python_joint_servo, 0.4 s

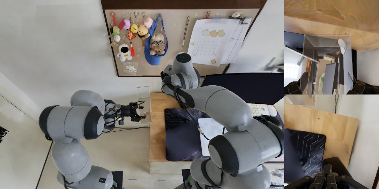R joints -11 -10 25 -130 -1 130 -84, 517 -178 268, 16 -2 -99, 98 15 16, 2. L joints -13 10 4 -145 -94 115 -33, 429 27 136, 9 -92 -38, 98 14 -10, 81. Camera -116 24 1159, 56 1 -83, -2 -100 -3
right.servo_j([-0.186, -0.166, 0.436, -2.275, -0.011, 2.268, -1.459])
right.gripper.move(0.002)
left.servo_j([-0.230, 0.179, 0.072, -2.535, -1.641, 2.003, -0.577])
left.gripper.move(0.081)

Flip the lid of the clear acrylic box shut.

right.servo_j([-0.180, -0.172, 0.425, -2.262, -0.037, 2.300, -1.631])
left.servo_j([-0.319, 0.212, -0.016, -2.491, -1.838, 2.109, -0.485])
left.gripper.move(0.042)
